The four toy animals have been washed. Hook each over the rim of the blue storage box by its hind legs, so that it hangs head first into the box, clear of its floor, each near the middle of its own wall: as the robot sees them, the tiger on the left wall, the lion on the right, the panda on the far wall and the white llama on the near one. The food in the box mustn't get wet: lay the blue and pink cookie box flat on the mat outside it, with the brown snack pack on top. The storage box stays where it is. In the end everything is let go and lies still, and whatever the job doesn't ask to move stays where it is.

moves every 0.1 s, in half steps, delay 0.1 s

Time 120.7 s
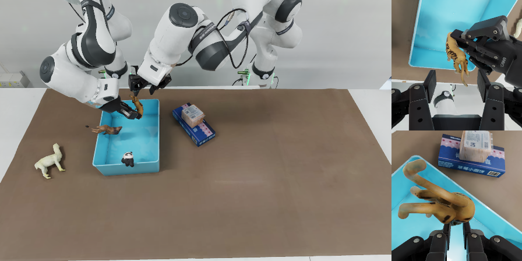C554 R452676395551582525565482426019e401578491 L460648397457589517417468454056e574596471

R496480496
R494482498
R494486498
R492492500
R494498500
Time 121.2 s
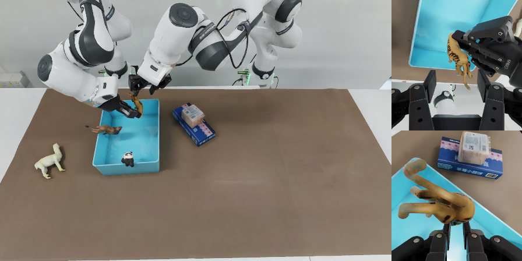C554 R452674395552582525565482426019e401578491 L460648397457589517417468454056e574596471

R496502500
hold
hold
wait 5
R472492497 L528502503490504500500
R442482495 L558506505482510502500
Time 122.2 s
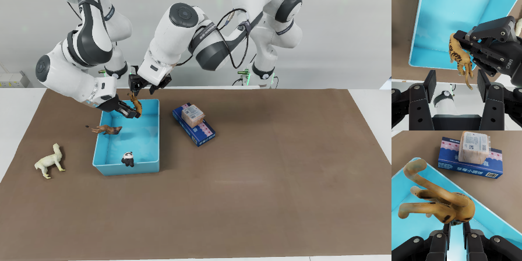C554 R451674395552582526564482426019e401578490 L460648397457589517417468454056e574596472

R418474492 L584510508474512503500
R402470492 L602510515470514503500
R396470493 L607512523470512503500
R396470495498498506490 L609512527470512503500
R396472497498496508490 L607514527470512503500
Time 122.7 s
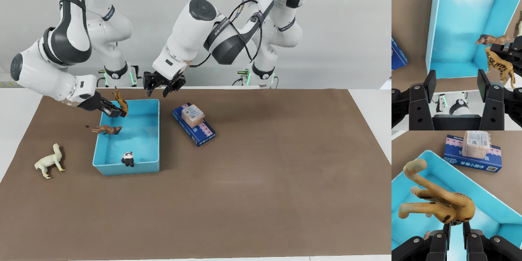C554 R437670392555580525562480424019e399578490 L473649396458590507413462469056e582588481

R396472499500496510490 L605514525470512503500
R396472499500496510490 L606514521470512505500
R396474497500496510490 L606512519470512503500
R394476495500496508490 L608510517468512503500
R394478493500496508490 L606506515468510503500
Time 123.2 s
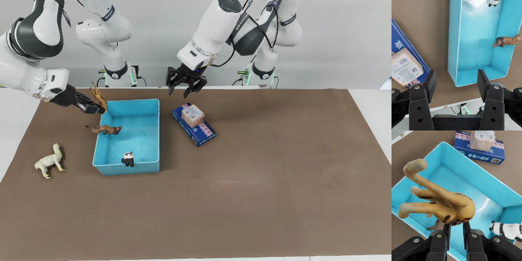C554 R420663391555580524562480424019e396578490 L491652399459591496410458487056e590580497

R392482491502496510490 L576500512476506505500
R392482491502494510490 L548496511486500506500
R392482489502494510490 L522494507492498506500
R392482489502494510490 L506492500496498508500
R392482489504496510490 L500494496496498508500
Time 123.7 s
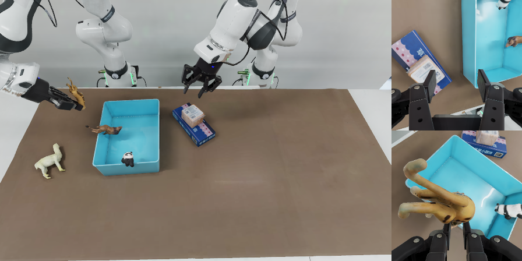C554 R402658389556580523562478425019e394579487 L503653401460591489409459496056e593577509

R396484491504496510490 L500492494496498508500
R418490494504496512490 L502494496498498506500
R428492494504496512490 L502494500
R438494496504496512490 L502494502
R442494499504496510490 L498496504
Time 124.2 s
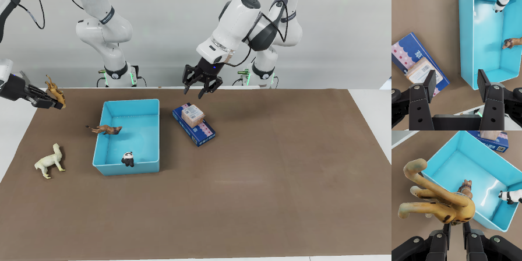C554 R388654387556580523562478425019e392580482 L503652400457589487410456495056e594577509

R444494501504496510490 L498498504
R448496503504496510490 L496500504
R454496503504496510490
R460498503504496510490
R462498503504496510490
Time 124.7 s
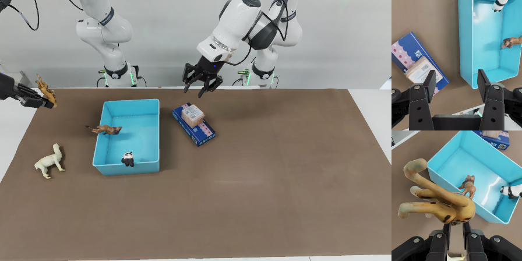C554 R382653386556580523562478425019e391582479 L503652401457589487410456496056e594577510

R462498503504496510490
R462498505504496510490
R468500505504496510490
R472502507504496510490
R478504507504496510490
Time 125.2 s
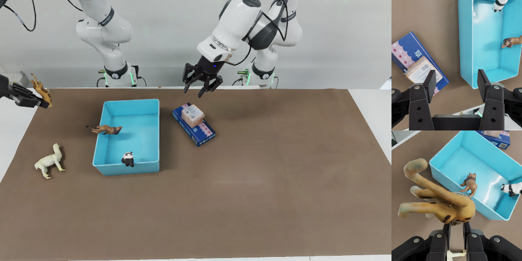C554 R379652386555580523563478425019e390583477 L503652401457589487410456496056e594577510

R480504507504496510490
R480504507504498510490
R480502507504498510490
R484502506504498508490
R490500504
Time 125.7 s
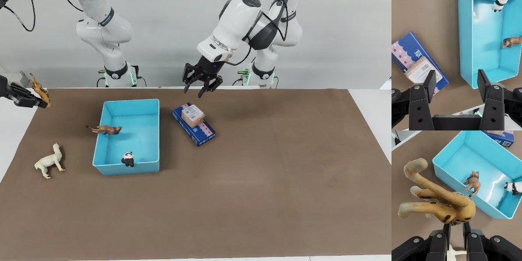C554 R377652386553581525564481425019e390583477 L503652401457589487410456496056e594577510

R496500502
hold
hold
hold
hold
hold
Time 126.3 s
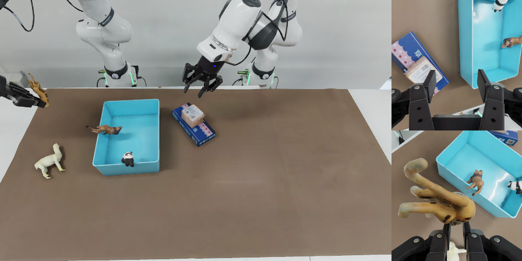C554 R376652387552582526565483426019e390583476 L503652401457589487410456496056e594577510

R478484497500506500490 L526500501
R452468495500512500490 L554500503
R432454492500516500490 L576500508
R416460488500518500490 L594498516
R410470482498520498490 L601494527
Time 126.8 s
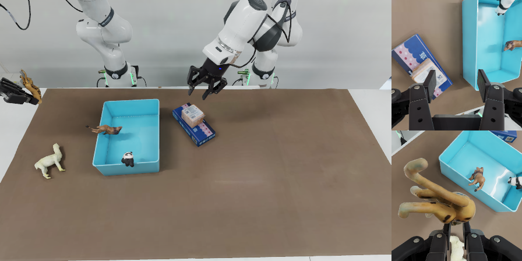C554 R369648387551582524562484423019e388584475 L508653399456589487411455494056e595577511

R411480478498520496490 L603492533
R411494474498520494490 L605492535
R413504472498520492490 L603492535
R419510470498520492490 L597494532
R441508473496514492490 L573494530
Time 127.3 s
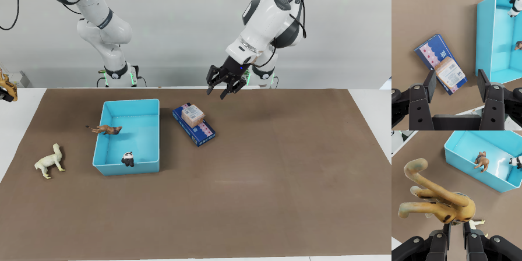C554 R353645387552583519554485417019e384587470 L523653400456589487411455494056e599577518

R455512475496512492490e458522483 L563496528
R465512477494510492490e464516491 L553496525
R471512479494510492490 L549496523
R470512483494512494490 L547494523
R476510481494510496490 L541494523
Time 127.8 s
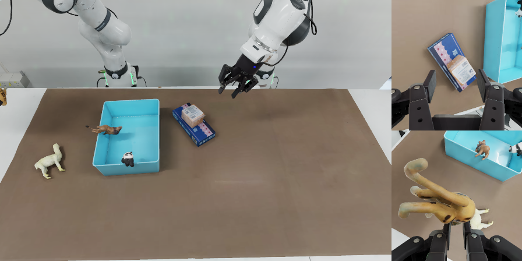C554 R342649385554582517548486413019e377591466 L535653402457589486411455494056e601577524

R483508480494510496490 L537494523
R485506478492510496490 L533494523
R485506478492510496490 L531494521
R485506478492510494490e474506505 L531494521
R485506478492510494490e472506507 L529494521
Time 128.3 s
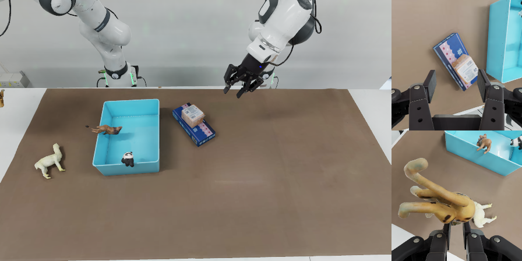C554 R338652385554583515546486412019e375592465 L539653402457589486411456494056e602577525

R489504480492508494490 L525494521
R490500484494506496490 L519494520
R494498486496506498490 L515494520
R496498484496504498490 L516494518
R498498486496504498490 L514494516
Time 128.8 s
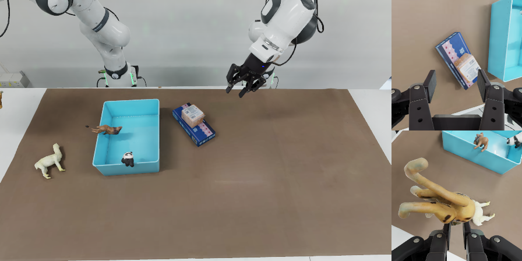C554 R337653384556582513544484412019e373593465 L541653403456589487411456495056e602577526

R498498488496504498490 L508496512
R496498490496504498490 L502498506
R498498492
R500498494
R502498494 L498502496
